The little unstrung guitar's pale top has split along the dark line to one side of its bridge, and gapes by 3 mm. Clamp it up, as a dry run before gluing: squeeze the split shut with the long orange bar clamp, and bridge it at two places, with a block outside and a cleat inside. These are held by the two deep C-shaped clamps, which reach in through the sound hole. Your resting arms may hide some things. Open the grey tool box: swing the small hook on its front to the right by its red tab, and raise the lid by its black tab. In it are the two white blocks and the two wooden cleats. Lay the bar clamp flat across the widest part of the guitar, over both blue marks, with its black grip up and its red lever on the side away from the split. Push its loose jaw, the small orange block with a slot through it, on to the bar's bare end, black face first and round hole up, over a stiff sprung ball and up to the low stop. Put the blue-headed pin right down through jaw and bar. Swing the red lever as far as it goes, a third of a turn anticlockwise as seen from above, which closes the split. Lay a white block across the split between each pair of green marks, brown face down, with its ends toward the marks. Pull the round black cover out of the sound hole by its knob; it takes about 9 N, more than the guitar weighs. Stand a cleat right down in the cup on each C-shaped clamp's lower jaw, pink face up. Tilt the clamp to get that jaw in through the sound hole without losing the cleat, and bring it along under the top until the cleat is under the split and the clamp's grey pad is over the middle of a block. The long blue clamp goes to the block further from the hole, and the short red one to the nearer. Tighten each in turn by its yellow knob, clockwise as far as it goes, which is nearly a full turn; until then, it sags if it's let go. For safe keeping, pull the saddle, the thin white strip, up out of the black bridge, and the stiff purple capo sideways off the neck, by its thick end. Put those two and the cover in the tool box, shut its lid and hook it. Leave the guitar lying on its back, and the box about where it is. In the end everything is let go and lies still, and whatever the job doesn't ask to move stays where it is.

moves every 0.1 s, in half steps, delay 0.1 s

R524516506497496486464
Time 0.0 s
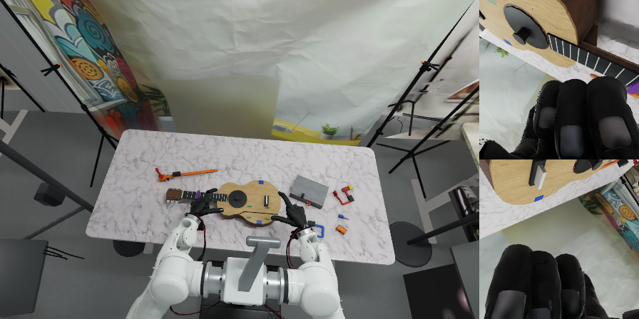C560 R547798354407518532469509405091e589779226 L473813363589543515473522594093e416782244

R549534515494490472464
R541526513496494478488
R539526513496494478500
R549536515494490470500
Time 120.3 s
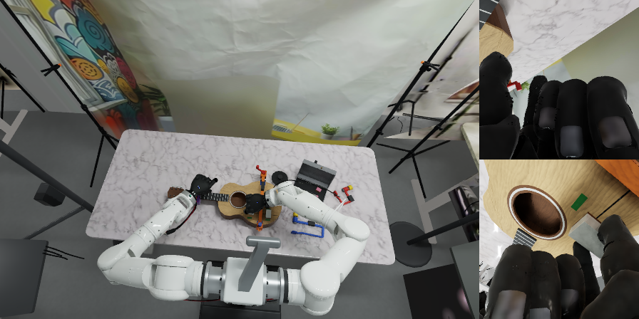C560 R517824362495597475599501485023e608753311 L465814389543588518531467589034e390761286

R490502499500494500490e491486517
R496500502e495484512
R502498504
hold
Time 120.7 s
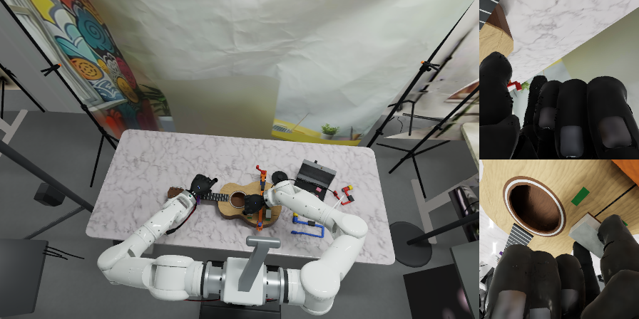C560 R515825361496597474599501489023e607752313 L465814389543588518531467589034e390761286

R500498504
R500498504
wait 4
R500510502500502498490
R500520502502502496490
R500524502
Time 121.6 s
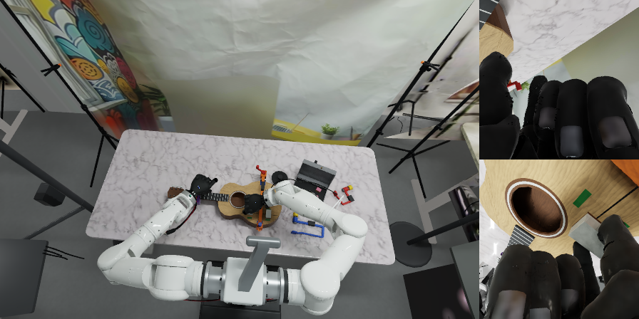C560 R516826362497597475599500488023e607752313 L465814389543588518531467589034e390761286

R502522500500502498490
R502516500
R500516498500502498490
R500516500
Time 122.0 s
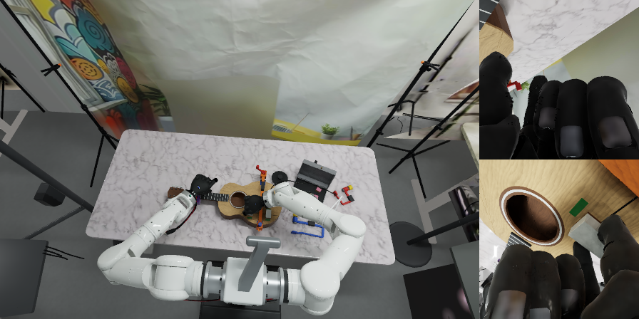C560 R516829362498597476599499487023e606753314 L465814389543588518531467589034e390761286

R500518498
R500512500
R500506498
hold
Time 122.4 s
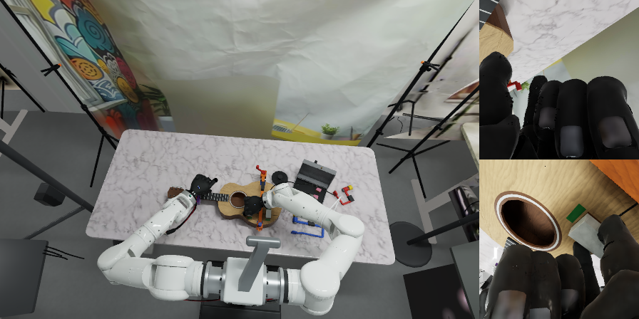C560 R516832362498597476599499487023e605754314 L465814389543588518531467589034e390761286

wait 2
R500502498500500500514
R500502500500500500513
R500500500500500500509
hold
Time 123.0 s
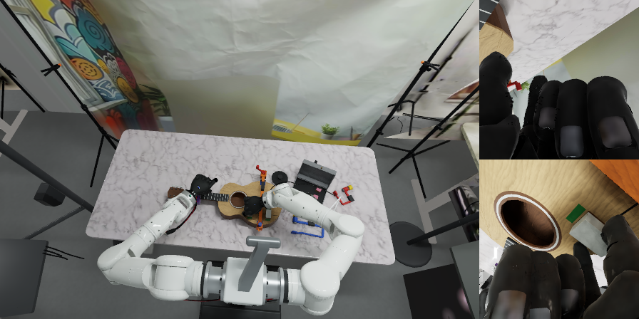C560 R516832362498597476599499487028e605754314 L465814389543588518531467589034e390761286

hold
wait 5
R500478500
R500456500
R511448507
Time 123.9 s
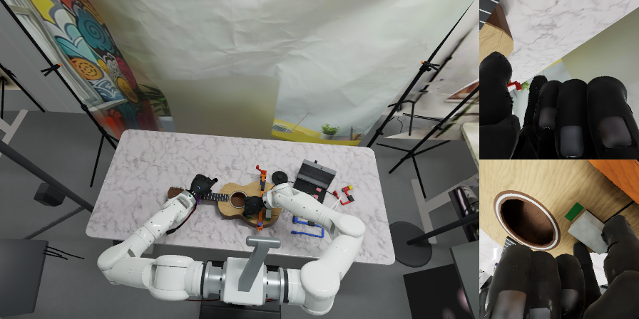C560 R516830362498597475599498486029e606753313 L465814389543588518531467589034e390761286

R523454510
R545472519500498502500
R556484524
R562496526498500500500
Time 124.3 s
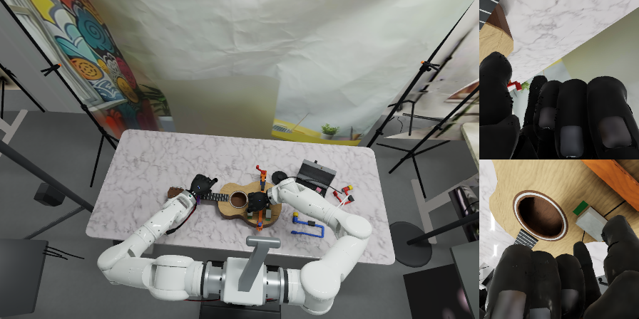C560 R520822363497597476599500488029e609749312 L465814389543588518531467589034e390761286

R535498514
R529498512
R531498512e504478504
R535500516e504476506
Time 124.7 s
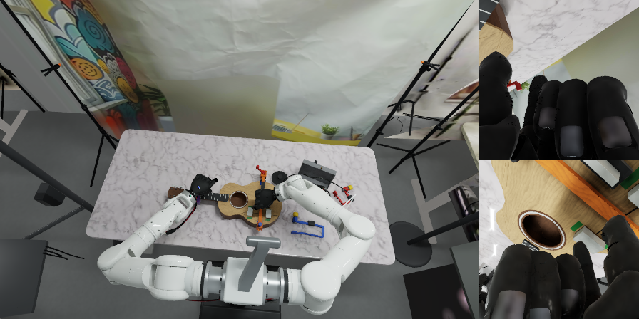C560 R530822367497597475599500489029e611747311 L465814389543588518531467589034e390761286

R527500512500500500500
R523500510
R519500509
R517498509
